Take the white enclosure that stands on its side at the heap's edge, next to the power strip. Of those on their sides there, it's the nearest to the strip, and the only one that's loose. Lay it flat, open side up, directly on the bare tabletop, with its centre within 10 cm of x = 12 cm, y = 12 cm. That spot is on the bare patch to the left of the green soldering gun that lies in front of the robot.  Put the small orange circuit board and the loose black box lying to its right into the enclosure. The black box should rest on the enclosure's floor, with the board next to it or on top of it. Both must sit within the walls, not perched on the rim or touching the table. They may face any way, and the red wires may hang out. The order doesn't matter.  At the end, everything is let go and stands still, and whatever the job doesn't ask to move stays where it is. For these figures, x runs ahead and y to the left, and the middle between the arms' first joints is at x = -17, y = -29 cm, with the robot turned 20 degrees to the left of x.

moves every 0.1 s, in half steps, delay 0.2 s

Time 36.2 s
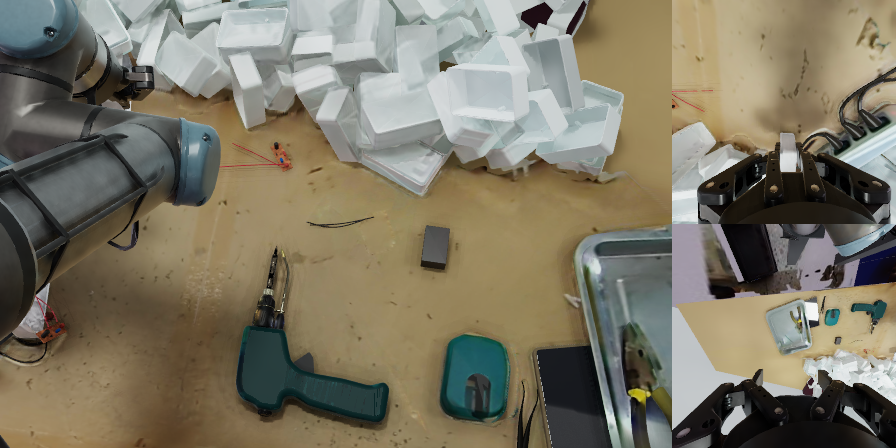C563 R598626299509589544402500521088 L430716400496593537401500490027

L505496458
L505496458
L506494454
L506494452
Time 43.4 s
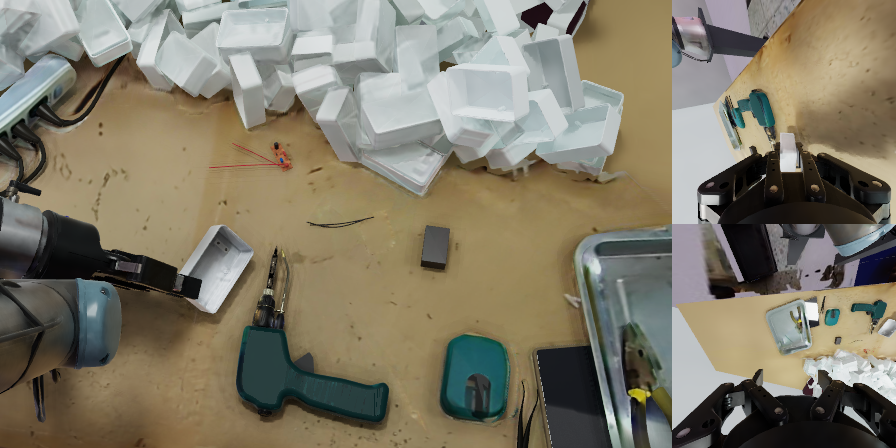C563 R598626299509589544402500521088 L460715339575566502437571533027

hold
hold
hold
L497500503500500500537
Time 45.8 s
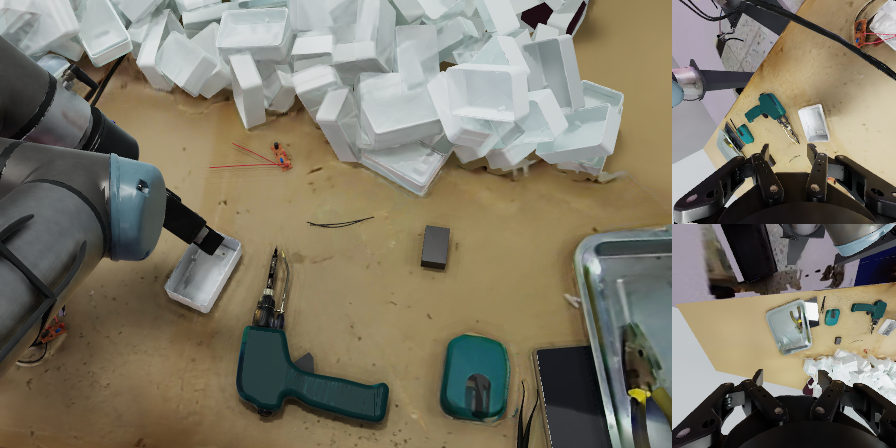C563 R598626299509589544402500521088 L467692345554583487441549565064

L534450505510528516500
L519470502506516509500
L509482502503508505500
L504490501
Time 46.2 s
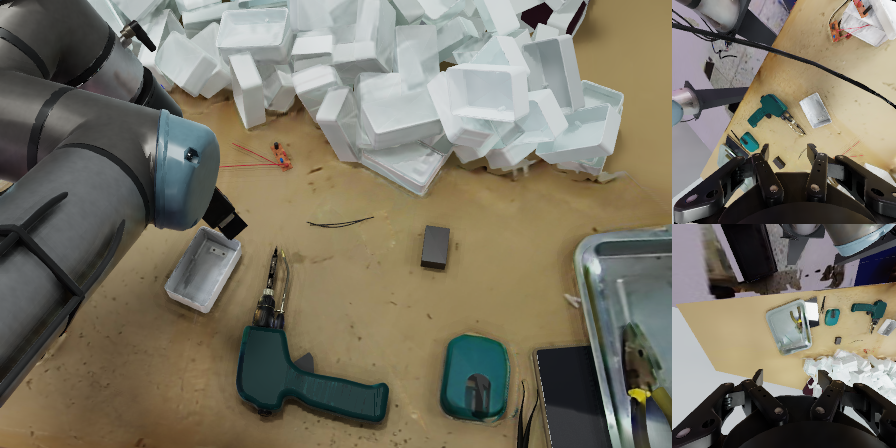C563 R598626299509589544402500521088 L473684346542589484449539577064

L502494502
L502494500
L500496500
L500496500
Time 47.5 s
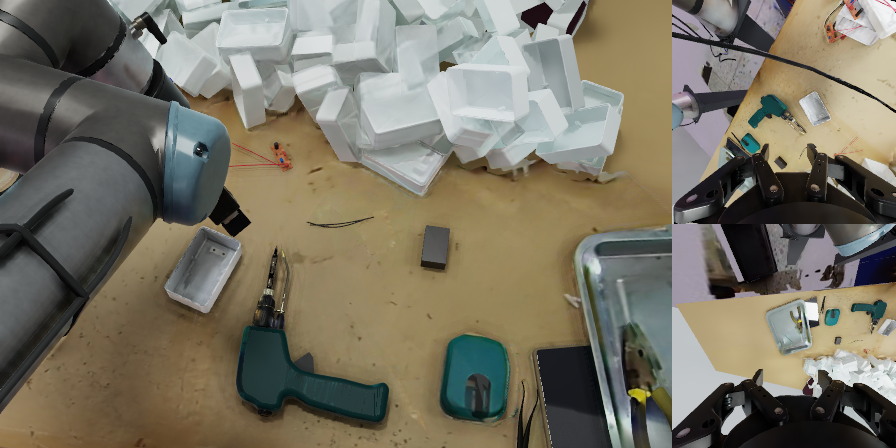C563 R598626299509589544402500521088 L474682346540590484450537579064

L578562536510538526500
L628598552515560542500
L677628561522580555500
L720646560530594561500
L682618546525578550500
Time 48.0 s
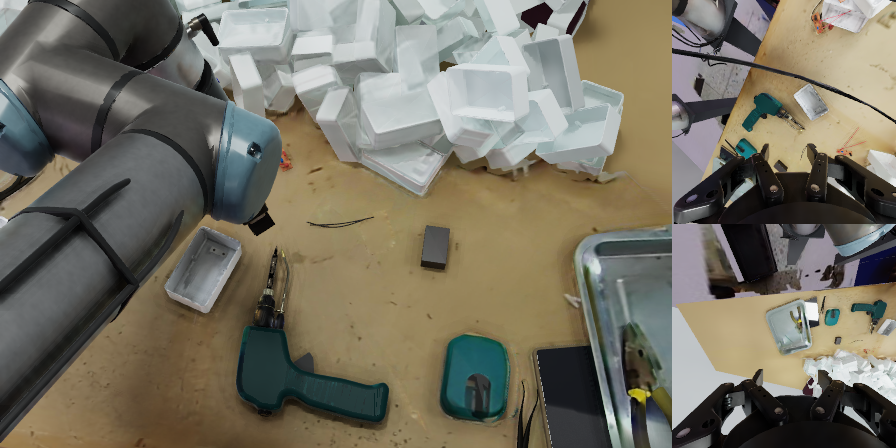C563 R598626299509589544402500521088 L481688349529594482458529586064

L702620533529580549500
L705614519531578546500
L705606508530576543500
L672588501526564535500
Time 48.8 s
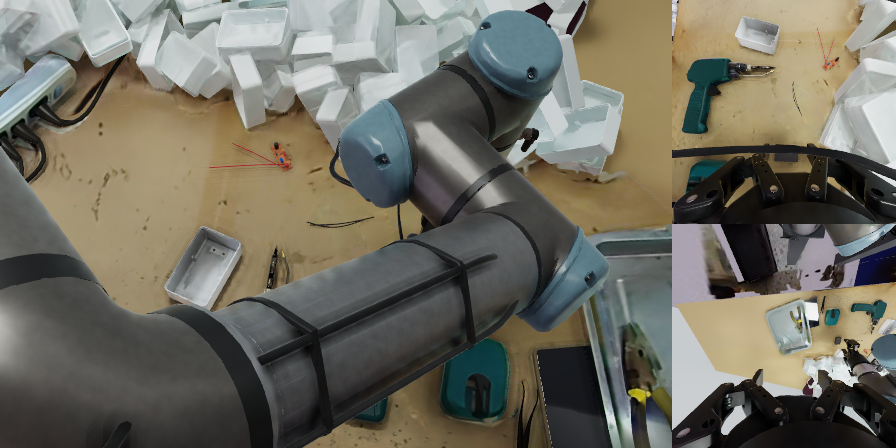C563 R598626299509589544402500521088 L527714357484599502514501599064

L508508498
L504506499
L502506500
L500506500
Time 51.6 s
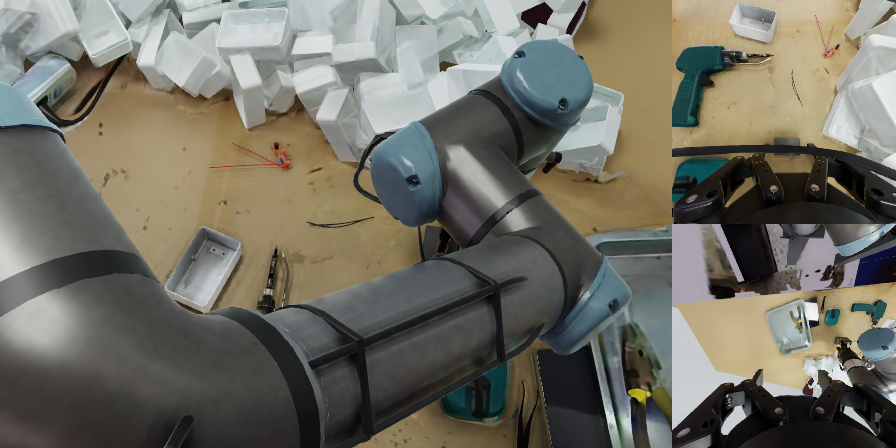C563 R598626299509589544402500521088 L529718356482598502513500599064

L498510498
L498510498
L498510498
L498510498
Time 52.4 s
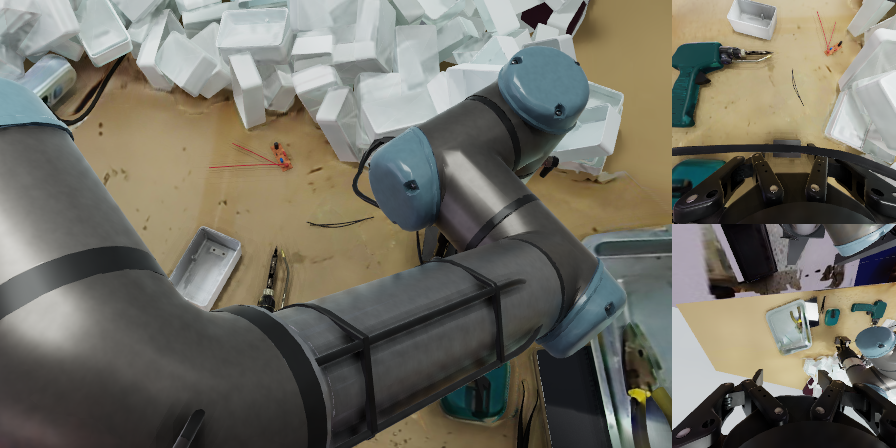C563 R598626299509589544402500521088 L529721356482598502513500599064

L498504498
L498502498
hold
hold
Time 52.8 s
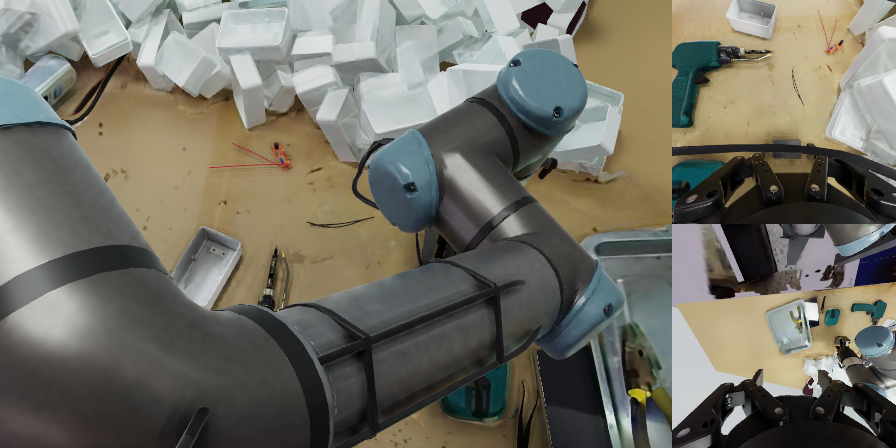C563 R598626299509589544402500521088 L529721356482598502513500599064

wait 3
L500500500500500500460
L500500500500500500460
L500500500500500500460
hold
L500500500500500500460
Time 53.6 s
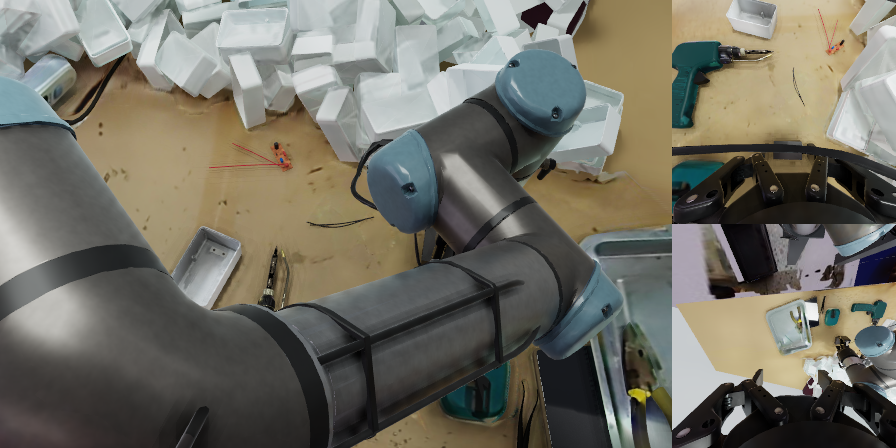C563 R598626299509589544402500521088 L529721356482598502513500599059

L500500500500500500460
L500500500500500500460
L500500500500500500460
hold
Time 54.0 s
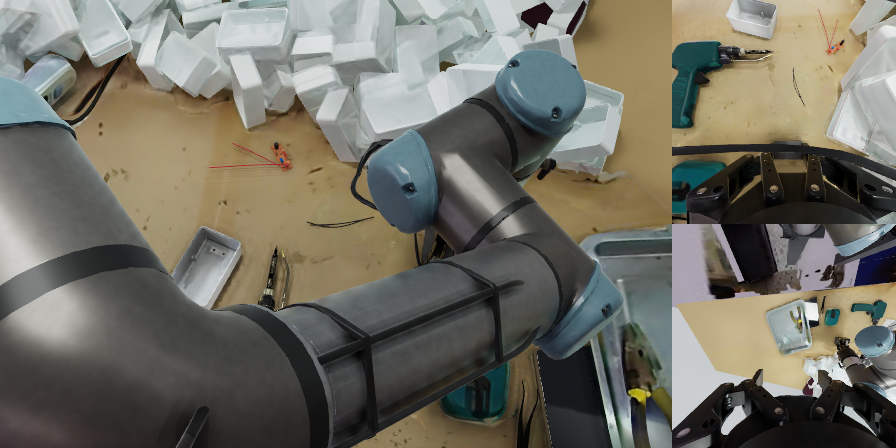C563 R598626299509589544402500521088 L529721356482598502513500599046

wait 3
L498464498500506500490
L495430497500514500490
L476404495502526500490
L460388496502538500490
L465412498502534500490
L471440496500526500490
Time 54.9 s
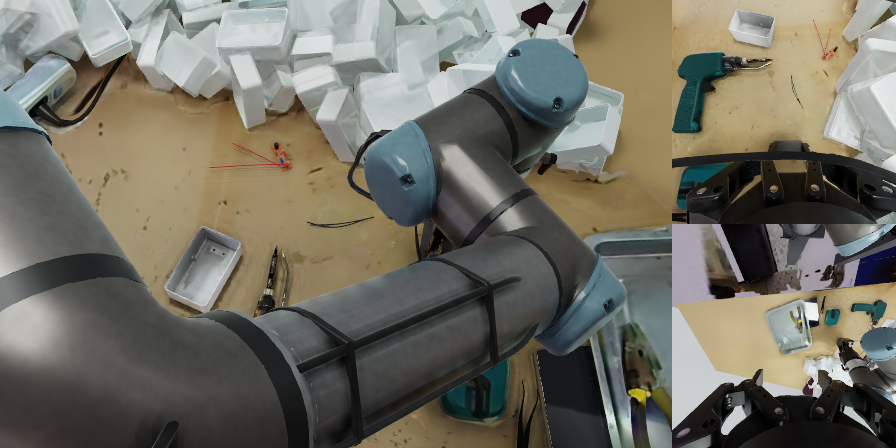C563 R598626299509589544402500521088 L527715355482598503518501598046

L481466498500514500490
L490482500500508500490
L494490499
L498494500
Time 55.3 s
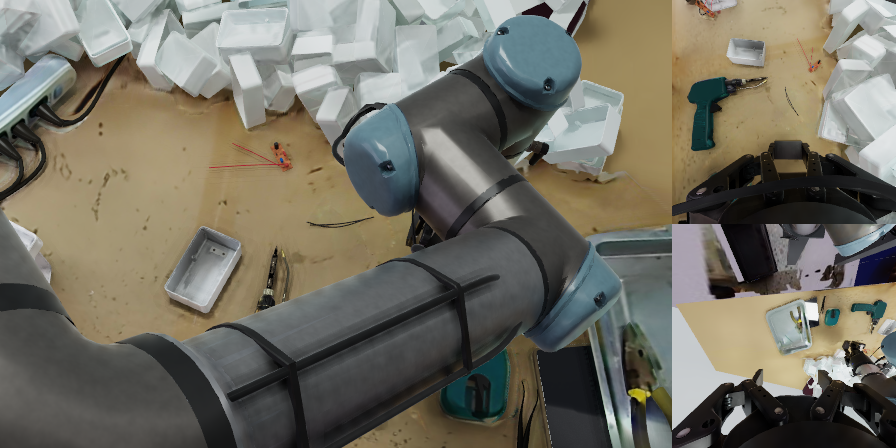C563 R598626299509589544402500521088 L524707355483598505529501596046

L498496500
hold
hold
L472500504
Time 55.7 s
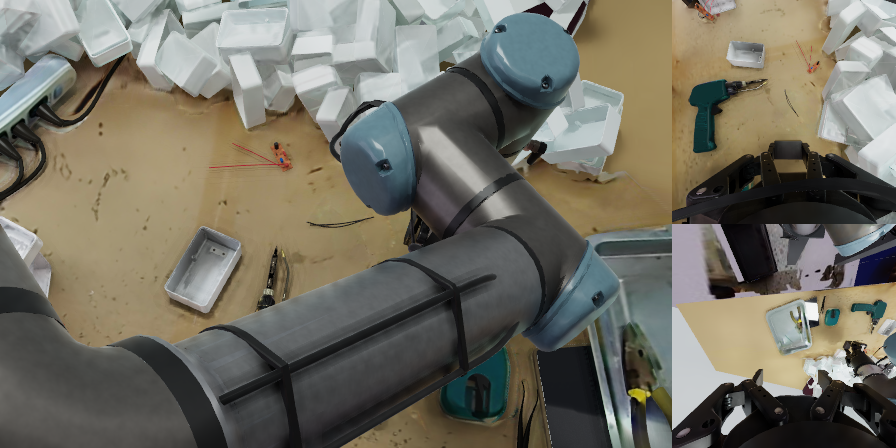C563 R598626299509589544402500521088 L523706355483598505530501595046

L400504510500508498490
L302514511502516498490
L209524498502524498490
L247522494502520498490
L217528468500524500490
L295522469500516500490
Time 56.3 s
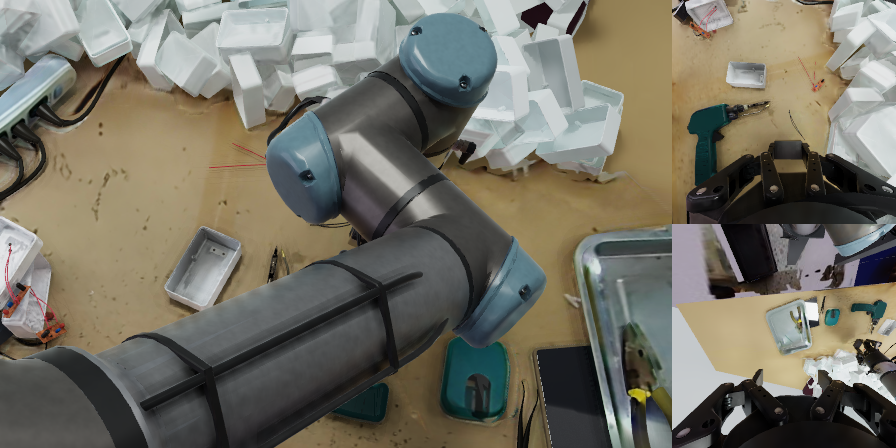C563 R598626299509589544402500521088 L499708356484598506537500593046

L289526454500518502490
L324522453500516502490
L371518463500512502490
L416510473502508500490
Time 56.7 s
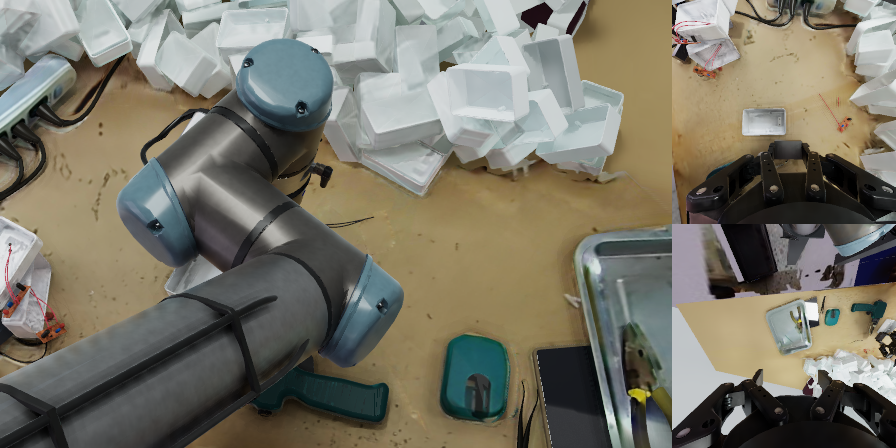C563 R598626299509589544402500521088 L472711352484598507544500590046

L454506486
L478502493
L489500498
hold
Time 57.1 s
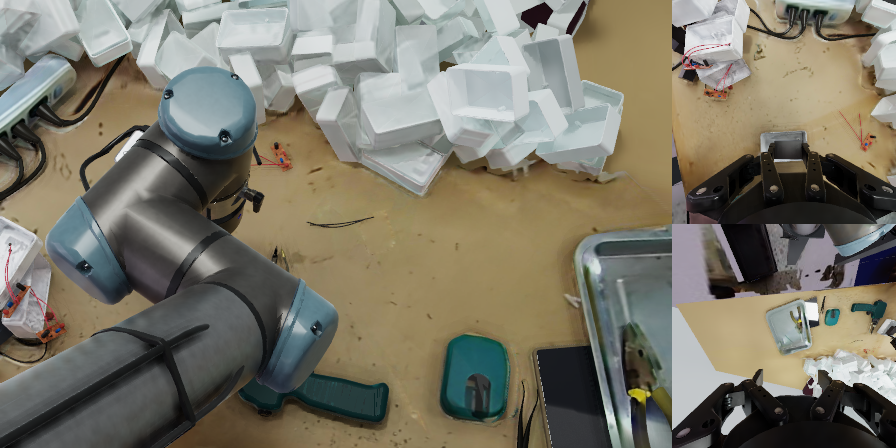C563 R598626299509589544402500521088 L462713348484598508547500589046

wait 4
L500506500500498500490
L500512498500494500490
L499516496500494500490
L499520496498492500490
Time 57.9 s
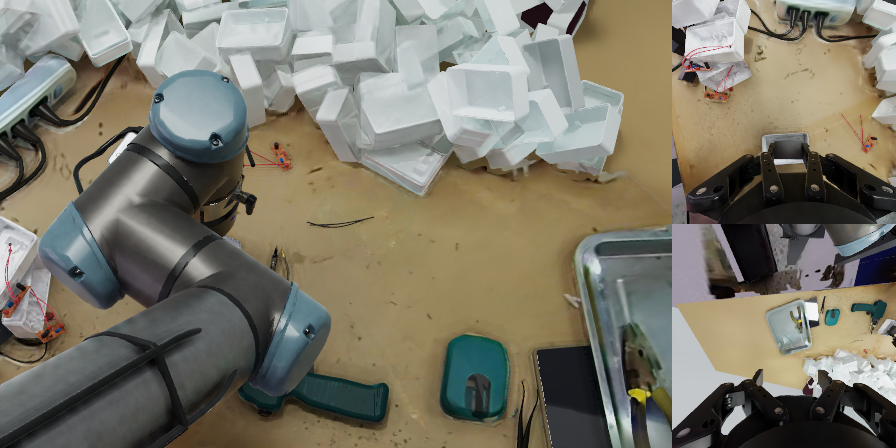C563 R598626299509589544402500521088 L462713349485598509546499589046

L499520496498492500490
L499520496498492500490
L499518496500494500490
L499516496
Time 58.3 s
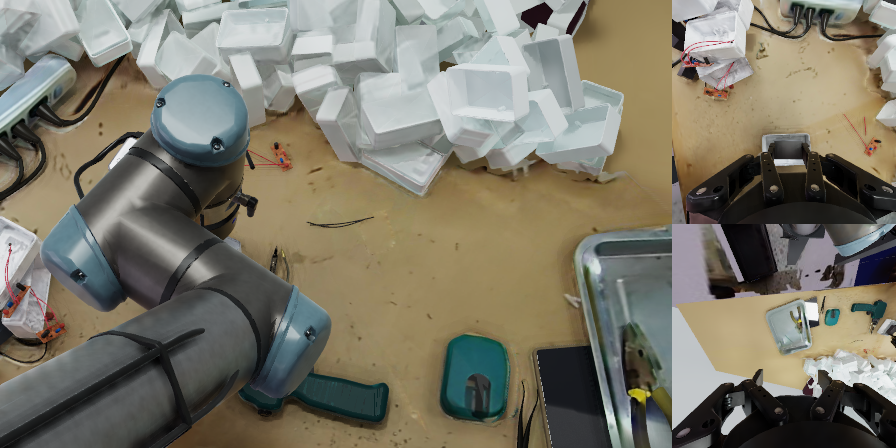C563 R598626299509589544402500521088 L461715348484598508544500590046

L500516498
L502514498
L502514498
L502512498
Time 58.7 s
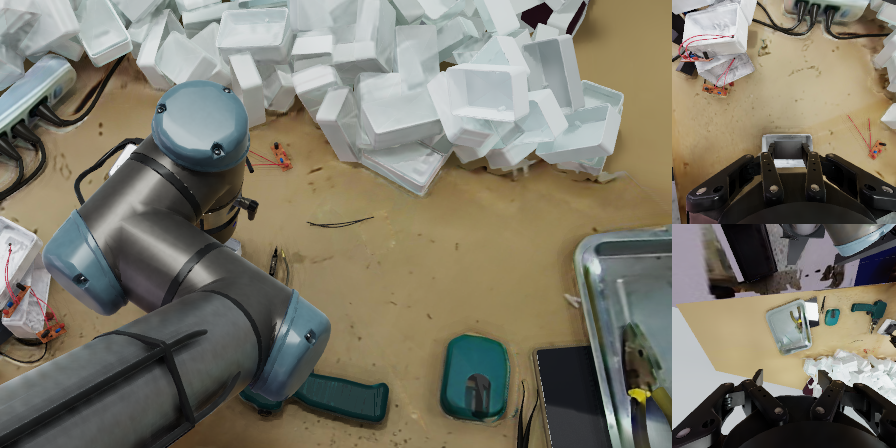C563 R598626299509589544402500521088 L461716348484598508542499591046

L502512498
L502512500
L502512500
L502510500
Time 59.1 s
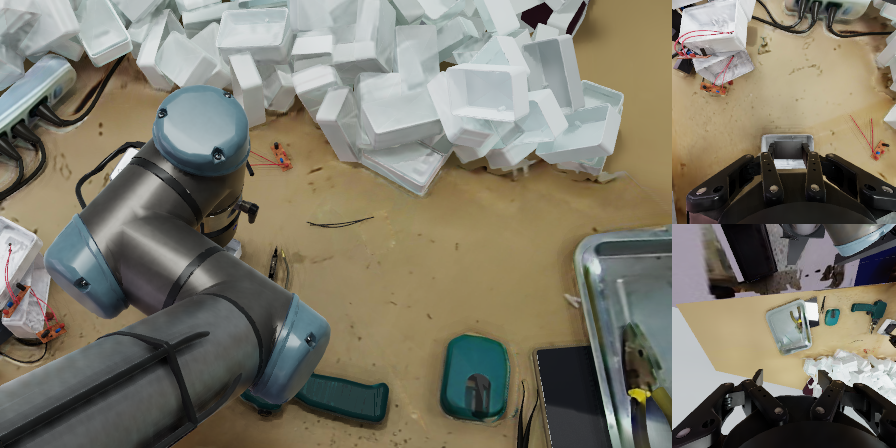C563 R598626299509589544402500521088 L461718348484598508542499591046

L500510500
L500510500
L500510498
L500510498
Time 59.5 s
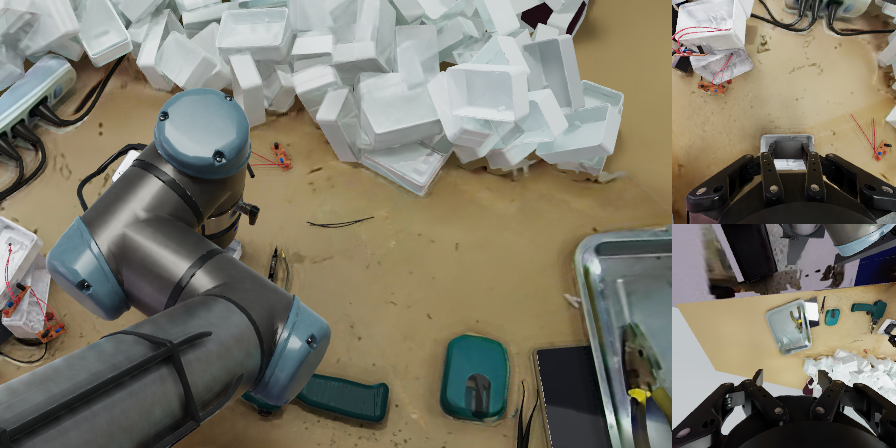C563 R598626299509589544402500521088 L461719348484598508542499591046

L500512498
L502510500
L502508500
L502506500
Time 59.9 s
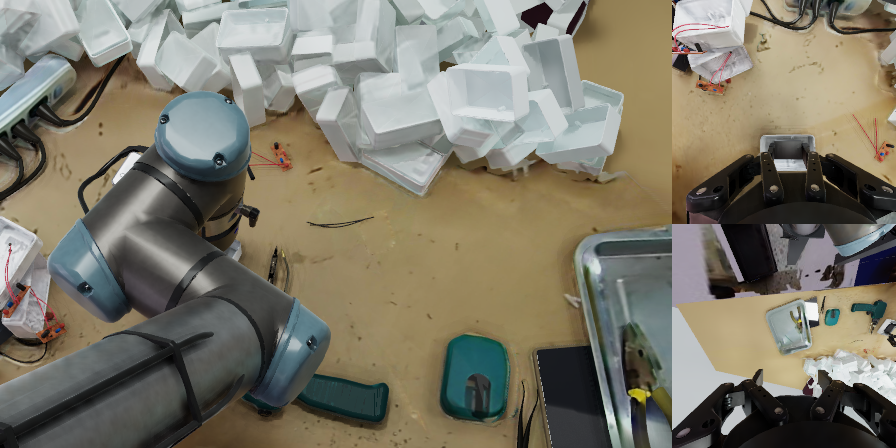C563 R598626299509589544402500521088 L461720348484598508542499591046

hold
hold
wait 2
L500500500498500500514
L500500500498500500505
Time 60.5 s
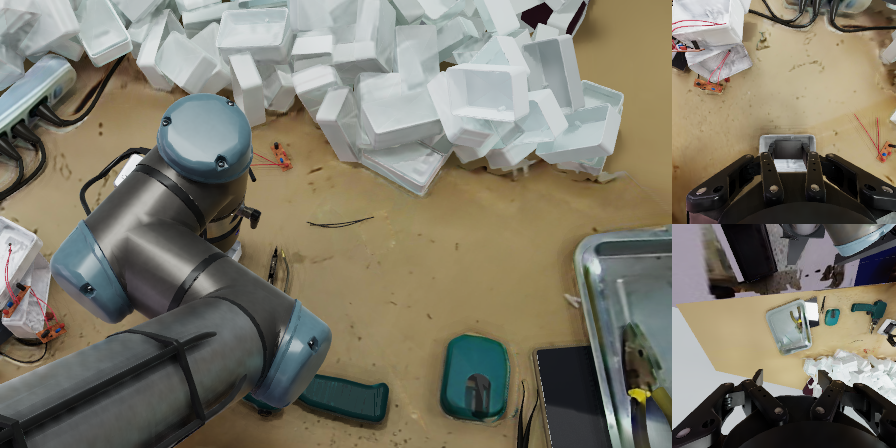C563 R598626299509589544402500521088 L461720348484598508542499591046

L500498500500500500505
L500498502500500500505
L500498502500500500505
hold
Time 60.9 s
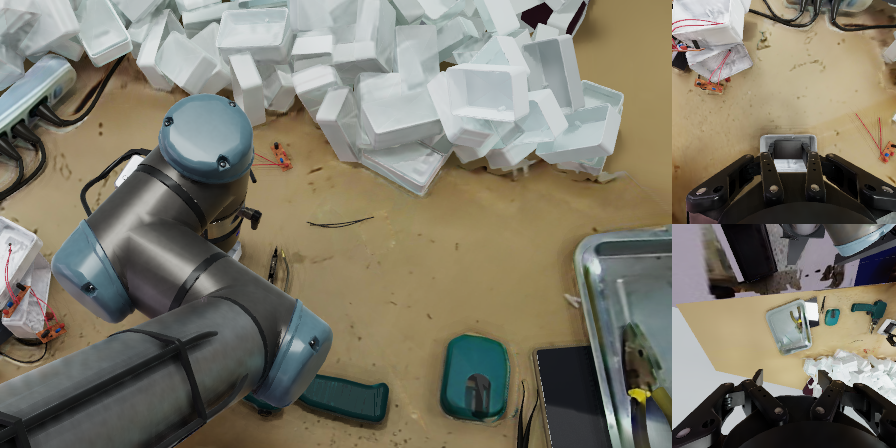C563 R598626299509589544402500521088 L461721348484598507542500591050

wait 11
L503468503502494498500
L506438507503488495500
L514418519508476492500
L521410530510468488500
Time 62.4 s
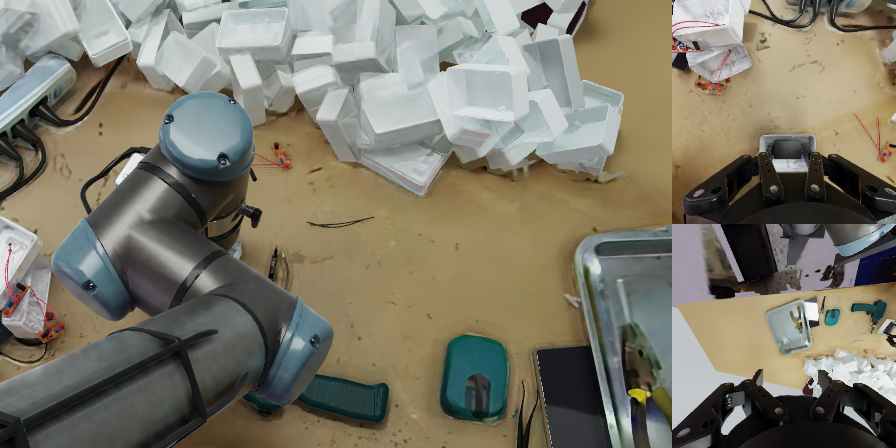C563 R598626299509589544402500521088 L461720348484598507542500591051

L527410539513460485500
L532414544515456482500
L526434535511464485500
L520456524508476490500
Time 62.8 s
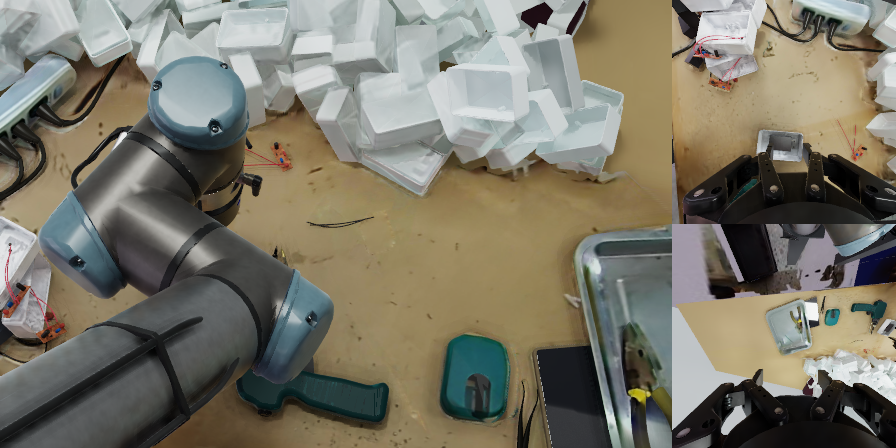C563 R598626299509589544402500521088 L464708352488599510528494596051

L511474514505486495500
L506488507502492498500
L503494503
hold
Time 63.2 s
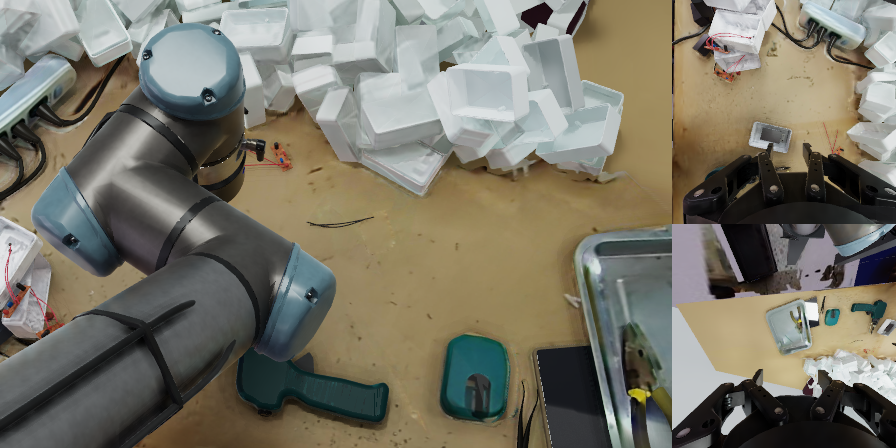C563 R598626299509589544402500521088 L466703355491599512519490598051

hold
hold
hold
hold
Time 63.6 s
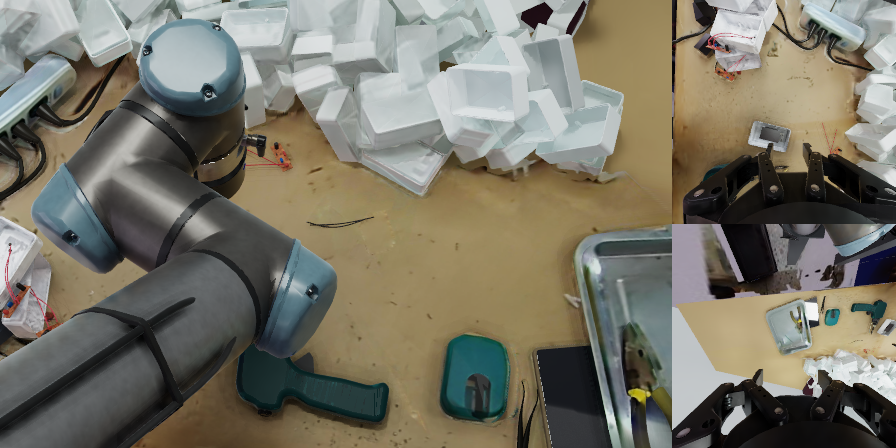C563 R598626299509589544402500521088 L466703355491599512517490598051

hold
L503504503502496500500
L504506507504490499500
L507508513508482498500
L508510519510474498500
L511514524514466497500
L515518530518458496500
L517520533520450496500
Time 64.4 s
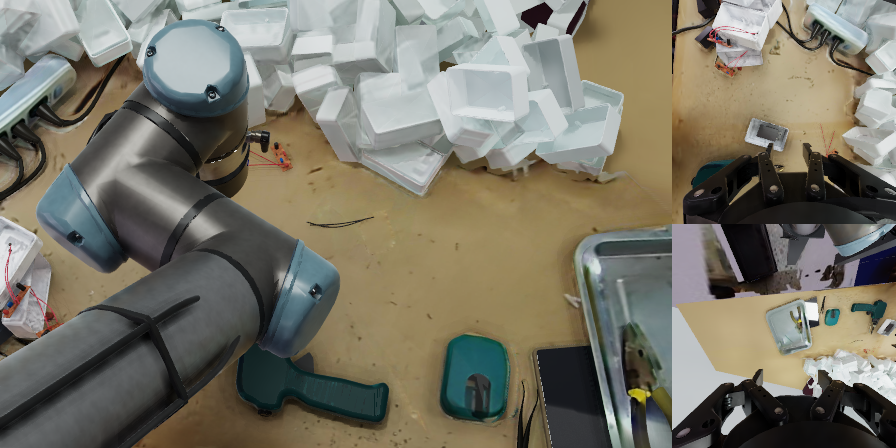C563 R598626299509589544402500521088 L467703357491599514510487599051

L520522536523444493500
L521524540525438491500
L524524542526432488500
L524524546530428485500
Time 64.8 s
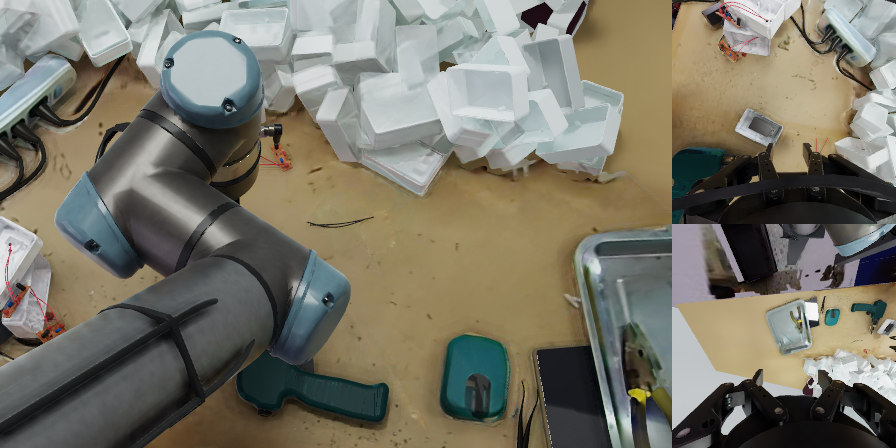C563 R598626299509589544402500521088 L469705361489597520490479597051

L526524545531424483500
L528524545533422481500
L528524545534420476500
L528524545535420474500
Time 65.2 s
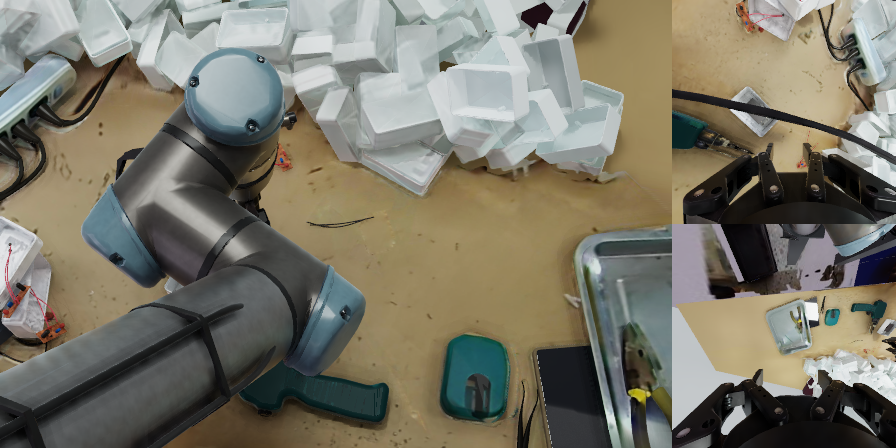C563 R598626299509589544402500521088 L472708366488595528461470587051

L530522543535420472500
L530520543536420468500
L529518539535420466500
L529518537535422464500
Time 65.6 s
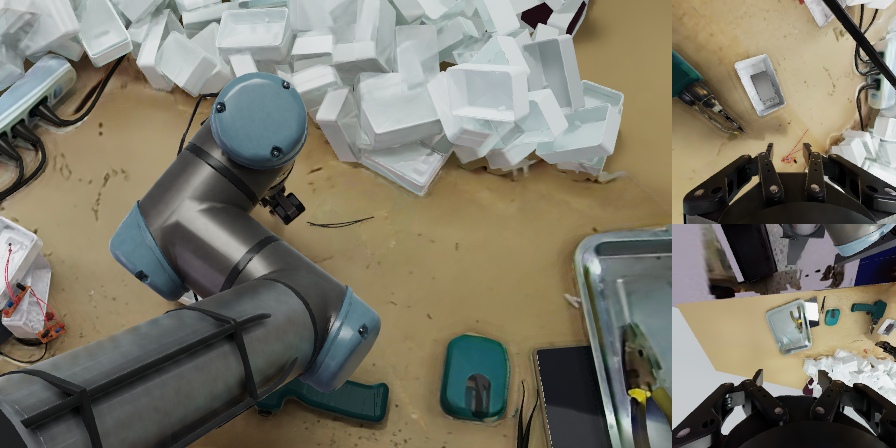C563 R598626299509589544402500521088 L476711372487592538428465560051

L526516535535424464500
L525514531533428462500
L524512527531432463500
L522512526531436463500
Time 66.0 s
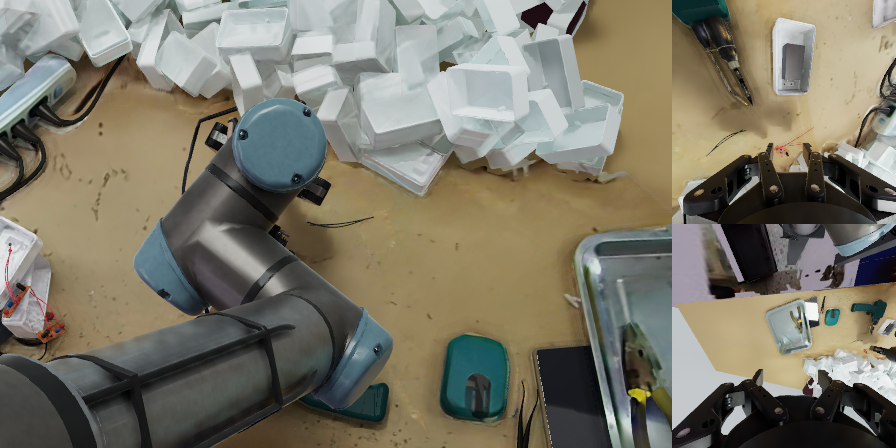C563 R598626299509589544402500521088 L479713376486588546411469532051

L521510522529442465500
L518508518525446466500
L516508515524452468500
L513506513520458471500
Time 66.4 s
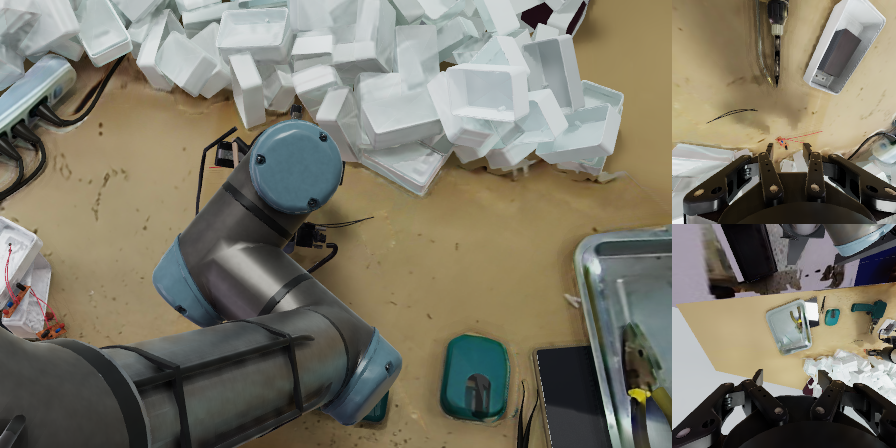C563 R598626299509589544402500521088 L482714380486584553402482503051

L510506510517466476500
L510504508514472481500
L507502505510480488500
L504502501507488492500
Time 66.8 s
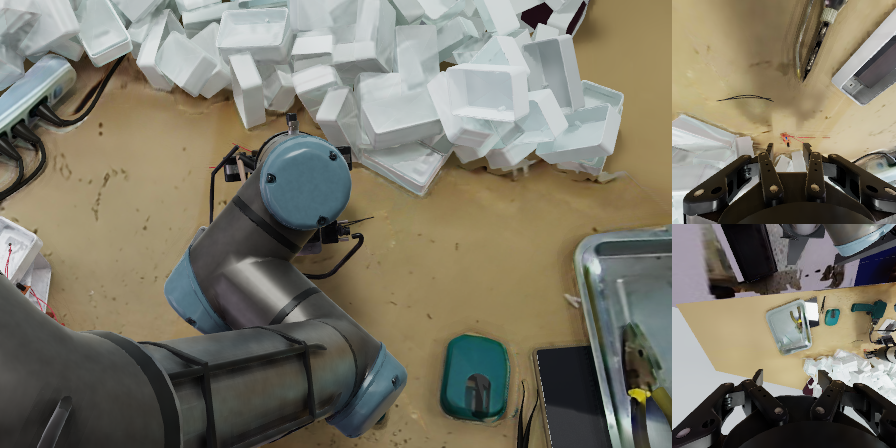C563 R598626299509589544402500521088 L483715382486580558401495484051

L502502500503494495500
hold
hold
hold
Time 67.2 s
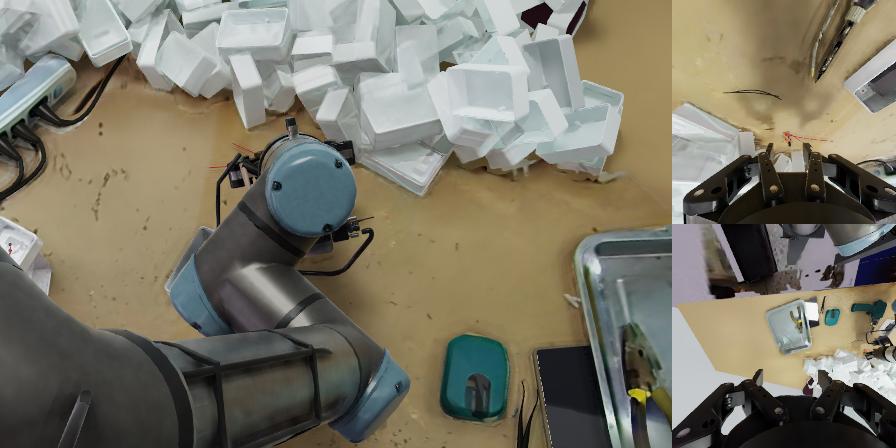C563 R598626299509589544402500521088 L484715382486579559403500477051

hold
L498506502500500500477
L497512507500500500477
L496516511500500502477
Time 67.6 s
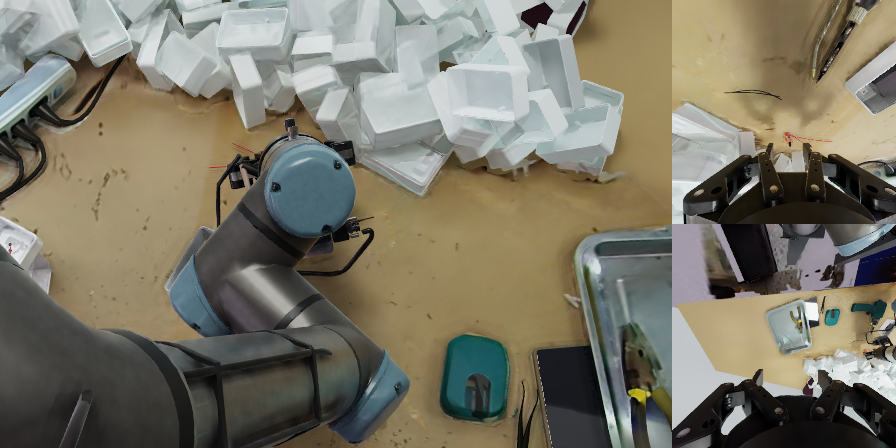C563 R598626299509589544402500521088 L484715382486579559403500477051

L495516513
L497514515500500500487
L497514515
L497512515
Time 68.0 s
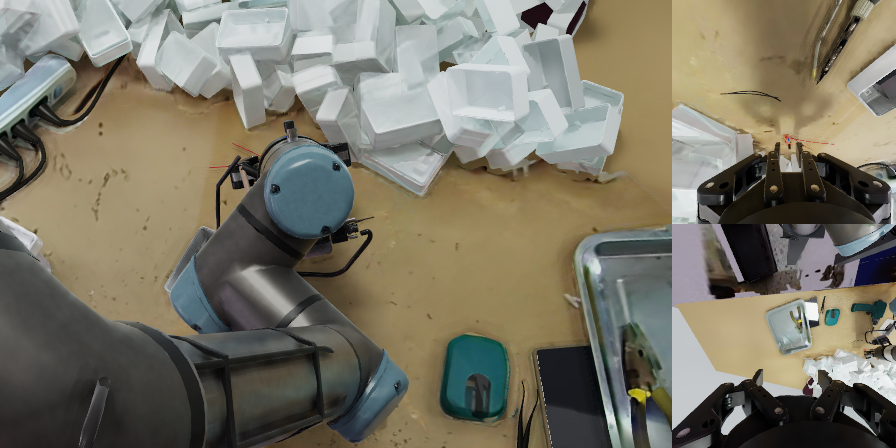C563 R598626299509589544402500521088 L484717383486579559403500477028

L499512513
L499510513
L498510511
L498508511
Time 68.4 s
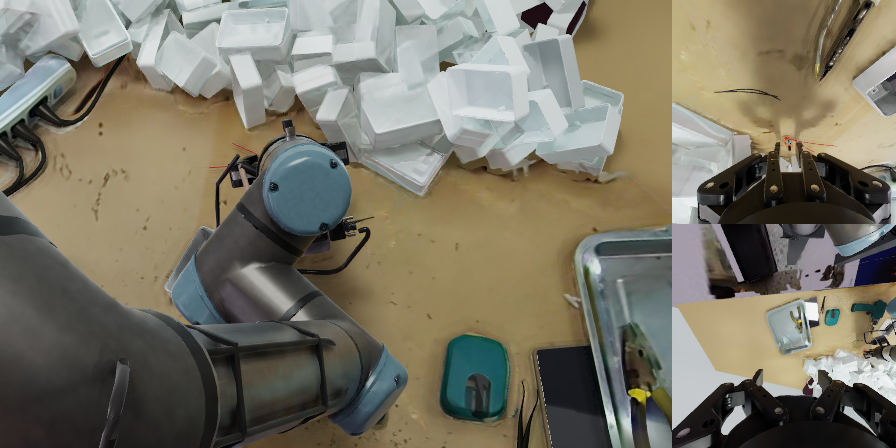C563 R598626299509589544402500521088 L483719384486579559403500477028

L498506509
L500506508
L500506508
L500504508
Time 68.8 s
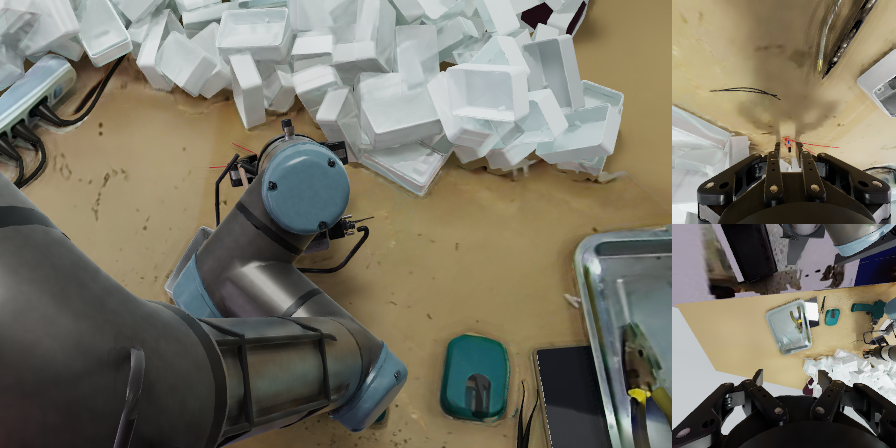C563 R598626299509589544402500521088 L483720385486579559403500477028

L500504508
L500504508
L500504508
L500504508
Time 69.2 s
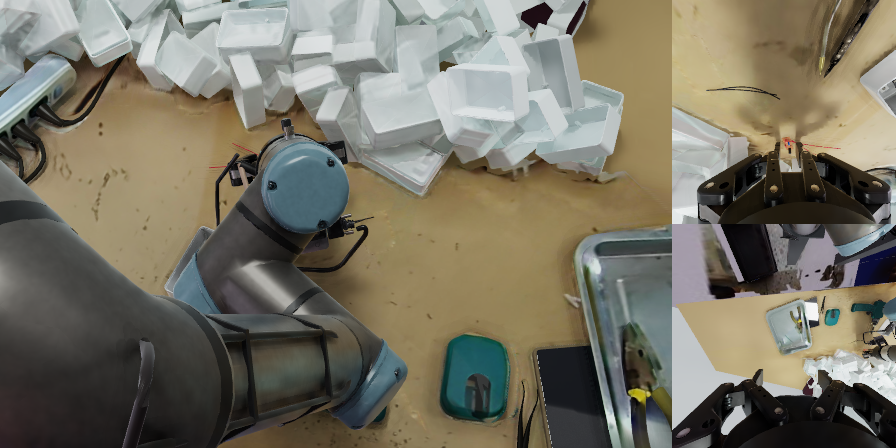C563 R598626299509589544402500521088 L483721386486579559403500477028

L500504508
L500504508
L499504506
L499504506
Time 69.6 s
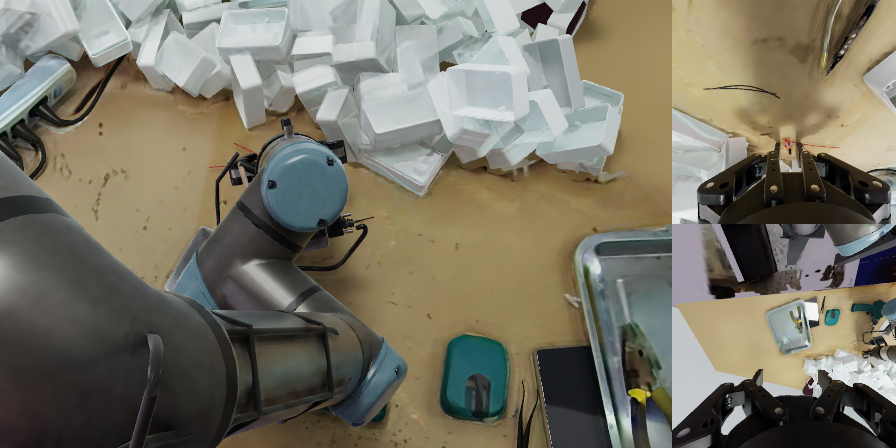C563 R598626299509589544402500521088 L483722387486579559403500477028

L499504506
L501502504
L501500504
hold
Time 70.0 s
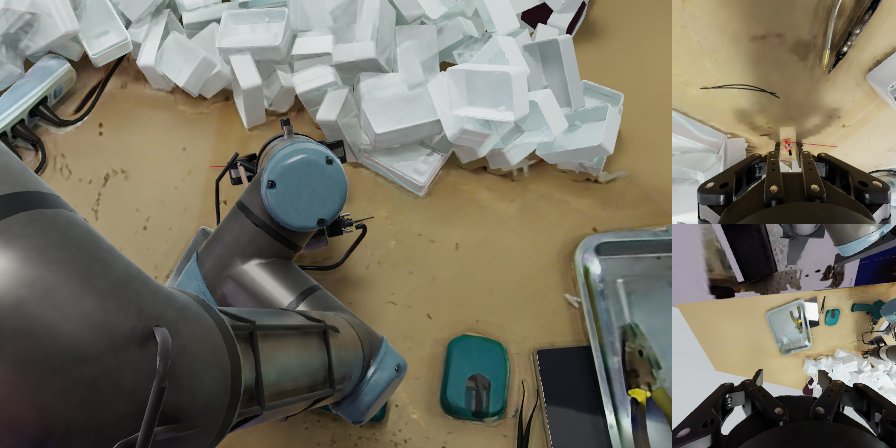C563 R598626299509589544402500521088 L483722387486579559403500477028

hold
hold
hold
hold
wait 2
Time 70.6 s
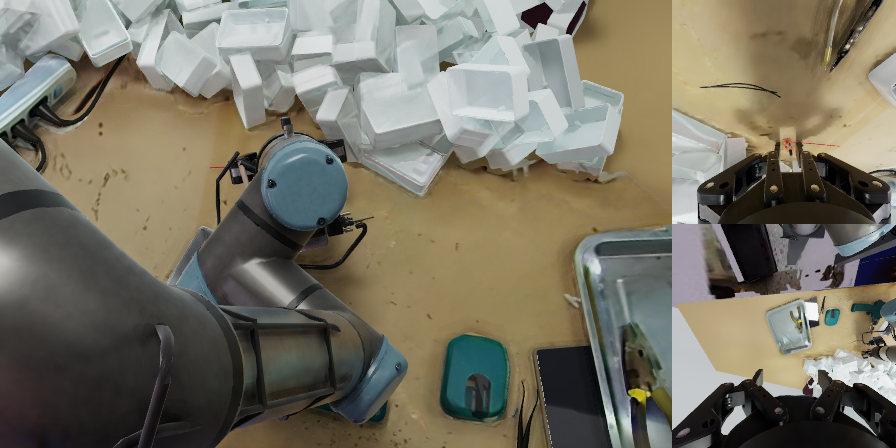C563 R598626299509589544402500521088 L483722387486579559403500477028

hold
hold
L500500500500500502472
L500500500500500500472
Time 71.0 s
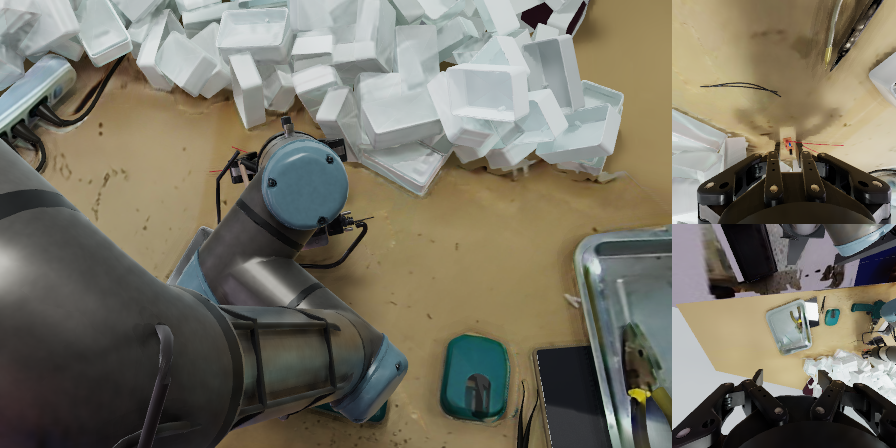C563 R598626299509589544402500521088 L483722388486579559403500477028

L500500500500500500472
hold
L502500500500500500482
L502500500500500500485
